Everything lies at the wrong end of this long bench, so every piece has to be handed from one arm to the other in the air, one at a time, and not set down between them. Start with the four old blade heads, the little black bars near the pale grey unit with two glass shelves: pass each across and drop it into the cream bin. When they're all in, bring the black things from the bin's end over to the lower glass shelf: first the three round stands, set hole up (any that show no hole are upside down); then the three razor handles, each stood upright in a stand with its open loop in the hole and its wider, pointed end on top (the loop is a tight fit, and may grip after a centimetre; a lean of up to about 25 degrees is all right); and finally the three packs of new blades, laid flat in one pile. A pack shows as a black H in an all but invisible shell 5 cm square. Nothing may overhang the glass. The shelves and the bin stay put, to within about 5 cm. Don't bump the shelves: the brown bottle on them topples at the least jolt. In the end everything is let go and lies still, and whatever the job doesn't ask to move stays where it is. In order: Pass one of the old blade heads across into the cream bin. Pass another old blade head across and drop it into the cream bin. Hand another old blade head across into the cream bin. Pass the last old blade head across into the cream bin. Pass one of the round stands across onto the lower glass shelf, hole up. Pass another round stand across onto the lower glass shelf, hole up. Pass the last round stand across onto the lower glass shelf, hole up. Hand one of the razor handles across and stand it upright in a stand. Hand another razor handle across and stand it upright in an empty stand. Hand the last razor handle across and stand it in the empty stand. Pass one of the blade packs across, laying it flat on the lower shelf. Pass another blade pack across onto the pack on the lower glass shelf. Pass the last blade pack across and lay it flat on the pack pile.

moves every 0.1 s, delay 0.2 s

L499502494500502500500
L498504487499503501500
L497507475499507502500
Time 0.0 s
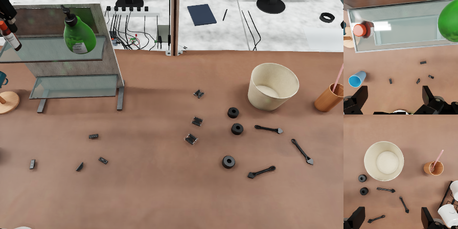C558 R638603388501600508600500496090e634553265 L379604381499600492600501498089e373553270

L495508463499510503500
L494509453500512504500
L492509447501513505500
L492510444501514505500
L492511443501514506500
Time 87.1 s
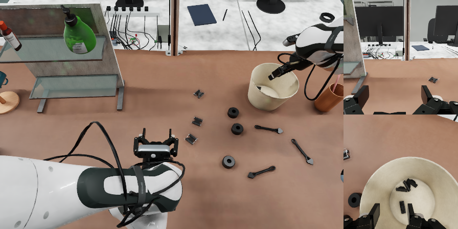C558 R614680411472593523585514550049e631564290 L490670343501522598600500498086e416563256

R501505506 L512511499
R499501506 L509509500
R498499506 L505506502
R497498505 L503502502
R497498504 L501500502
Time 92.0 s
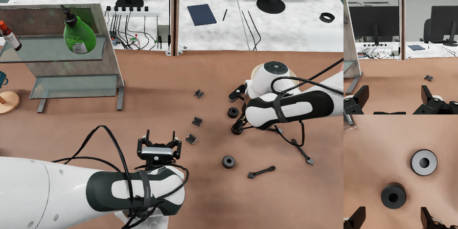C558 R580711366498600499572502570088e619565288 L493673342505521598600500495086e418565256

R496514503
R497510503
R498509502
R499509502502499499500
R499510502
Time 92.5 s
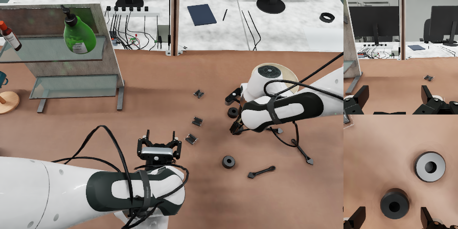C558 R578717366499600498571502570088e617568293 L493673342505521598600500495086e418565256

R499511502
R499509502
R500506502
R500504502
R500502502
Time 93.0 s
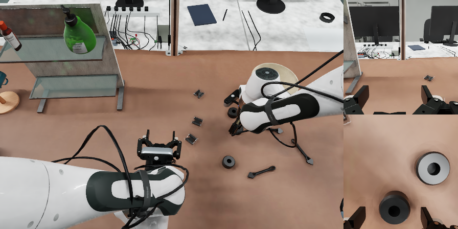C558 R578719366499600498571502570088e616569294 L493673342505521598600500495086e418565256

hold
hold
hold
hold
R500501498
R501500497
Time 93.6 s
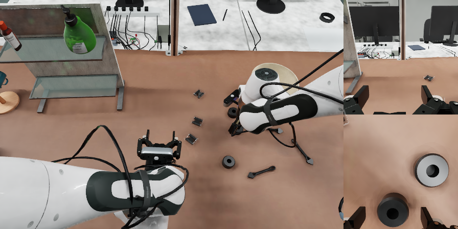C558 R578720367500600499571501571088e616570295 L493673342505521598600500495086e418565256

R502500497
R503499497
R503499497
R503499497
R503499497
R503499497
R502499497
R502499497
R501498498
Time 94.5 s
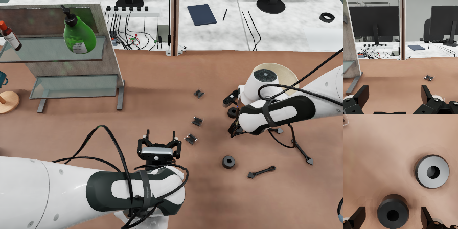C558 R578720368500600500571500571088e615570294 L493673342505521598600500495086e418565256

R501498498
R501498499
R501498499
R502496498500500500471 L501500500
R502493498500500500471 L501501501
R502493498500500500460
R502493498500500500460 L501501502
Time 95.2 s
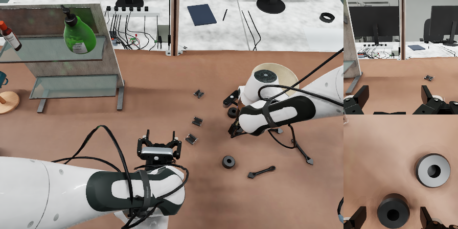C558 R578721367500600500571500571079e615570294 L493673342505521598600500495086e418565256

R502493498500500500460 L501501502
R502494498500500500460 L501501502
R501484497500499500460 L502501502
R499475497500497500460 L502501502
R489466496499494500490 L502501503
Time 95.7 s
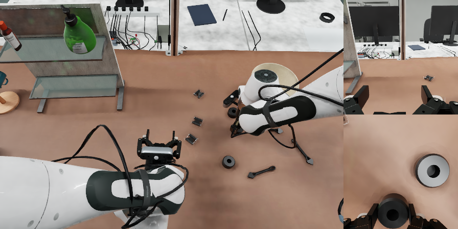C558 R578720367500600500571500571052e615570294 L493673342505521598600501495086e418565256

R479460493499491500490 L502501503
R477465492498491500490 L502502503
R469470492498490500490 L502502503
R464476493498489499490 L502502504
R458479495498487499490 L503502504
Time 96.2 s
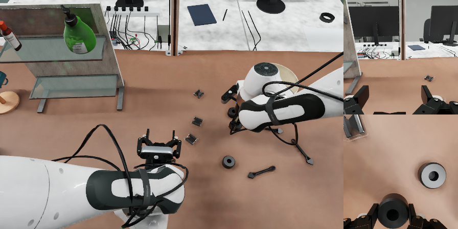C558 R573710367500600501567499574052e615566289 L493673343505521598600501495086e418565256

R453480496498487499490 L503502504
R452480498498486500490 L503503505
R452480498498486500490 L503503505
R453481499498486500490 L503503506500501500500
R453482499498487499490 L504503506
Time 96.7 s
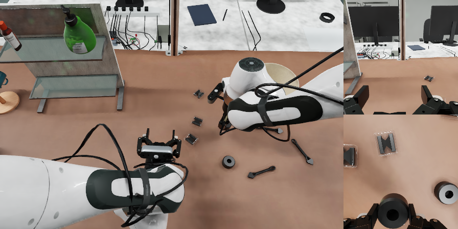C558 R560703364500600501559499581052e613564286 L493673343505521598600501495086e418565256

R452483500498487499490 L503504507
R451485500498487499490 L502504507
R450486501498486500490 L502504507
R450487501497486500490 L503505507
R450487501497486500490 L503505508
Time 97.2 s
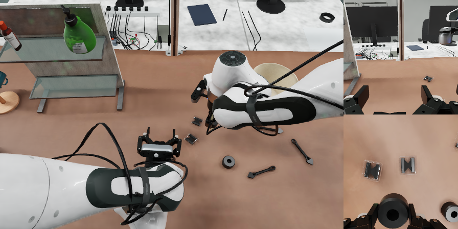C558 R542695362500600502546498589052e610565284 L494673344506521598600501493086e418565257

R449487501497486499490 L503505508
R448486501498486499490 L504505508
R448486500498487499490 L504505508
R448486500497487500490 L505505508500500499500
R448486500497487500490 L505506509
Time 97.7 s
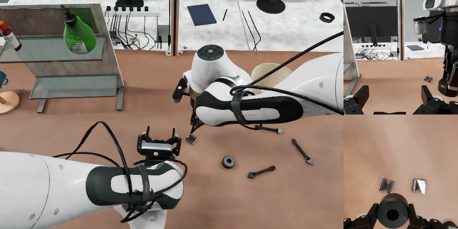C558 R526688360500600502533498594052e605567286 L493673345506521598600501493086e418565257

R449486501497486500490 L505506509
R451487502497487500490 L505506509
R461492502497489500490 L505506508
R466494502497491500490 L505506507
R471495503497491499490 L505506507
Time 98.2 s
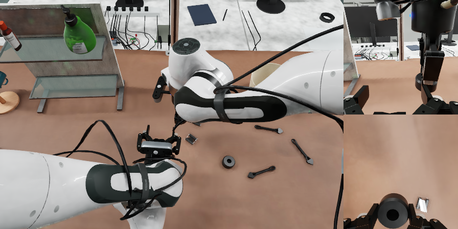C558 R510682359500600502521498598052e599572288 L493673346507521597600501492086e418565257

R473495502497492499490 L506506507
R475495502497493500490 L505506506e506505509
R480498502497494500490 L505506504e505505508
R483499502497494500490 L504505502
R485499502497494500490 L503503501
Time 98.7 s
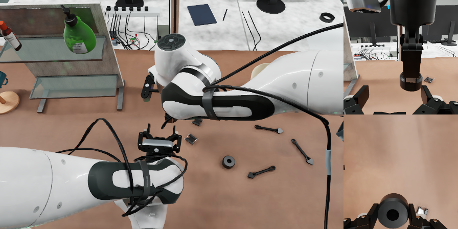C558 R502679359500600502515498599052e595575289 L494673348507521597600501493086e419565258

R484499501497494500490 L503502500
R485498500497495500490 L503502500
R487499500497495499490 L503502500501501499500
R490500501498496499490 L501502502
R492501501498496500490 L500501502
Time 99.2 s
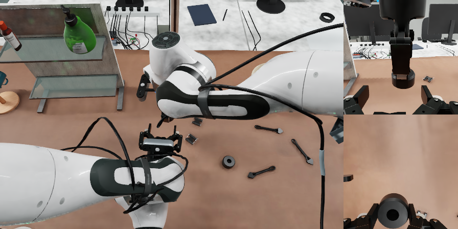C558 R499678359500600502512498599052e593577290 L495674349507522597600501492086e419566260

R493502501497497500490 L499501502
R494502501497497500490
R494502501497497500490
R494502501497497500490 L500501501
R494502501497497500490
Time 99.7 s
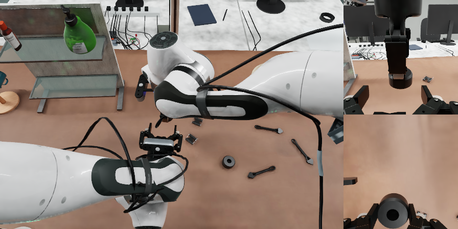C558 R498677359500600502511498599052e593578290 L495675349508521597600501492086e419566260

R494502501497497500490 L500501502
R494501502498497500490
R494501502
R496500502 L501501501
R499499501
R500498500
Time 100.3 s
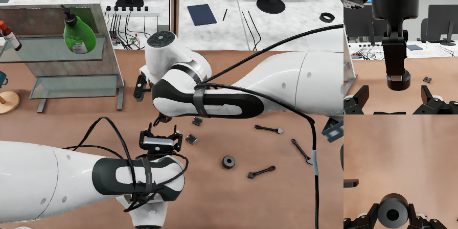C558 R497678359501600500509500600052e592580291 L495675350508521597600501492086e419566260

R500497500
R500497500
R501497500
R501497500
R501498500
R501498500
R501498500
R501498500
R501498500
R501498500
R501498500
R501498500
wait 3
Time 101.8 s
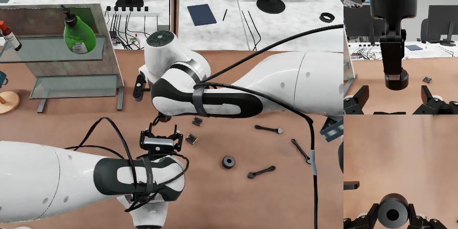C558 R496678359500600500508500600052e591580292 L495675350508521597600500492086e420567260

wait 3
L500500505
L500501509
L501502517
L502503521
L502504520
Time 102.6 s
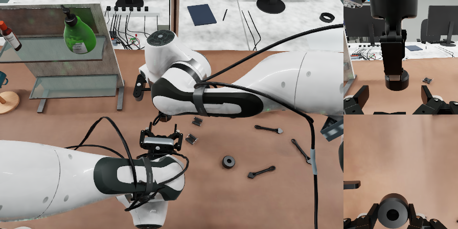C558 R496678359500600500508500600052e592580292 L495675351508521598600500492086e420567261

L503505518
L503505516
L504505514
L504504513
L503504512
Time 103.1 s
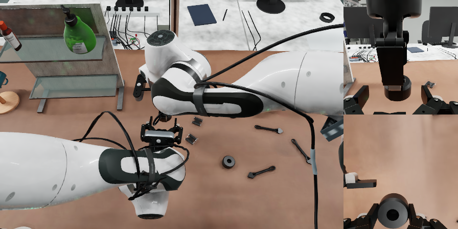C558 R496678359500600500508500600052e592580292 L495675357507519598600500493086e421568263

L503504512
L503504511
L503504508
L502504505e499501505
L502503503e499500504
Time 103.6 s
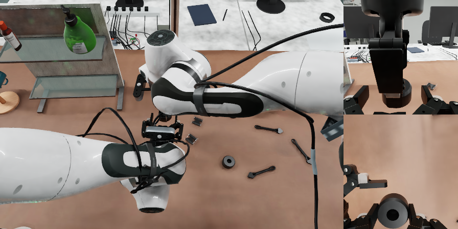C558 R496678359500600500508500600052e592580292 L496675361507519598600500493086e422569265

L502503502
L502502501
L503502500
L503502499
L503502500
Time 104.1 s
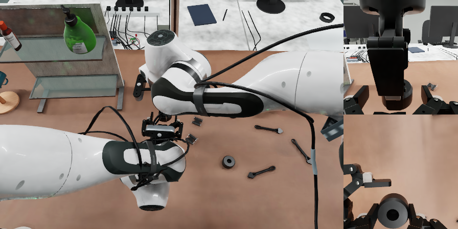C558 R496678359500600500508500600052e592580292 L496676362507519598600500493086e422570266

L502502500
L502502500
L502502500
L502502500
L502502500
L502502500
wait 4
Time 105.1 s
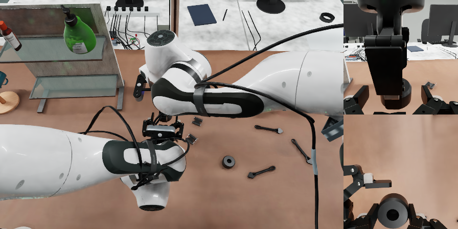C558 R497678359500600500508500600052e592580292 L496676362508521598600500492086e422570266

hold
hold
L500499501500500501460
L500499501500500501460
L500499501500500501460
L499499501500500501460
